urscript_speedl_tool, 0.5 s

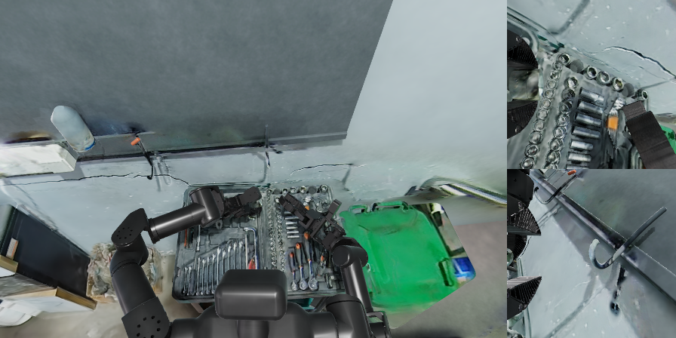R 113 1095 619, -72 -4 69, 48 69 54, 48. L -4 1164 629, 50 74 45, 39 27 -88, 37. Camera 1469, -1 82 57, 100 1 0

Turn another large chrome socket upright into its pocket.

speedl(in_tool([-0.014, 0.001, 0.015, 0.00, 0.00, 0.00]), a=5) # right
rq_move(138) # right
speedl(in_tool([0.060, 0.002, 0.004, 0.05, 0.25, 0.40]), a=5) # left
rq_move(194) # left
